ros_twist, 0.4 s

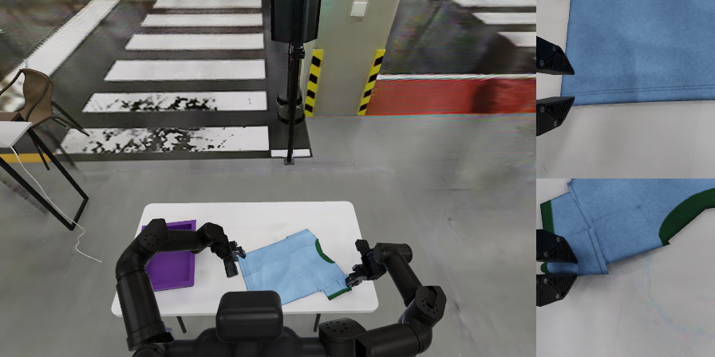R 351 -439 30, 0 21 -98, 4 -98 -21, 12. L 478 69 59, 19 -27 -95, -26 92 -31, 26. Camera -105 -48 1313, 65 -2 -76, -2 -100 0

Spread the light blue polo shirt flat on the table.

right_twist: {linear: {x: 0.000, y: -0.001, z: 0.000}, angular: {x: 0.00, y: 0.00, z: 0.00}}
right_gripper: {position: 0.000}
left_twist: {linear: {x: -0.010, y: 0.040, z: 0.132}, angular: {x: -0.15, y: 0.02, z: 0.05}}
left_gripper: {position: 0.036}
